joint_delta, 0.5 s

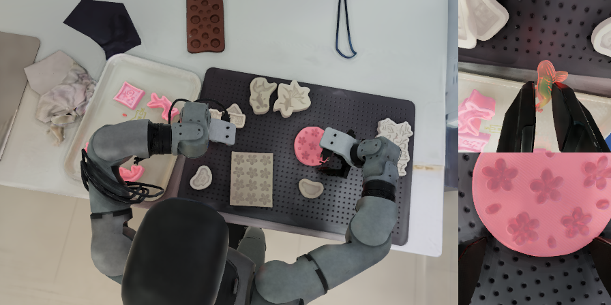R joints -79 -68 83 46 40 -6 73, 319 -258 17, 9 38 -92, 97 -26 -2, 81. L joints -112 39 -88 -5 -29 84 -71, 273 86 68, -4 11 -99, -99 -12 2, 13. Camera 107 -36 774, 21 4 -98, 21 -98 0

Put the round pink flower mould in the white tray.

R566483461495576415503501 L506319539676296578721493
